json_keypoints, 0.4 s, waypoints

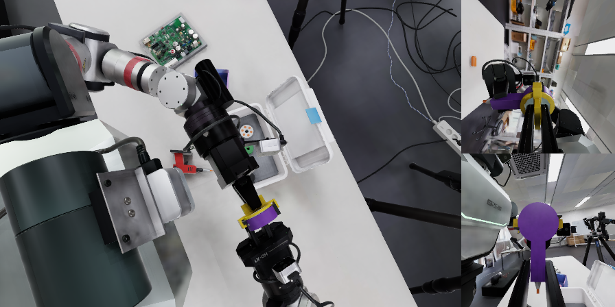R 206 -88 345, -2 91 42, 98 9 -15, 20. L 211 -52 416, 10 -99 0, 15 2 99, 8. Camera 182 -23 918, 6 14 -99, 91 -40 0
{"right": {"points": [208.5, -197.3, 295.3, 186.1, -90.2, 348.3, 225.4, -86.4, 342.3]}, "left": {"points": [199.0, 67.5, 415.8, 213.3, -51.7, 429.8, 209.0, -52.2, 402.3]}}

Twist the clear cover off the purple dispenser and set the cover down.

{"right": {"points": [208.5, -197.3, 295.2, 177.3, -91.0, 349.7, 234.2, -85.6, 340.9]}, "left": {"points": [199.0, 67.5, 415.9, 212.6, -51.7, 425.9, 209.5, -52.1, 406.2]}}
